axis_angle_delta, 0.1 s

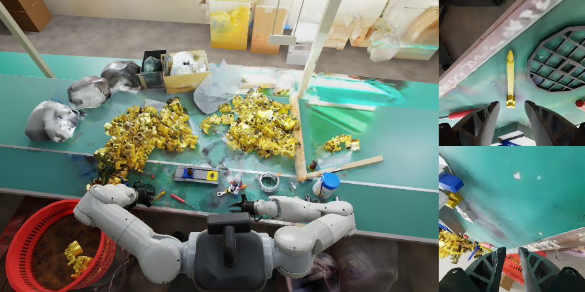R 296 -44 41, 21 81 -55, -86 -11 -50, 18. L 388 378 56, 33 -39 -86, 76 65 0, 29. Camera -119 31 1310, 54 -2 -84, -5 -100 -1

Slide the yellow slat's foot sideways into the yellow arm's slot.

right rotation: -0.12 -0.31 0.94 0.1; gripper: 1.7
left position: 0.5 -0.7 -1.7; rotation: 0.46 0.83 -0.32 1.5; gripper: 3.0
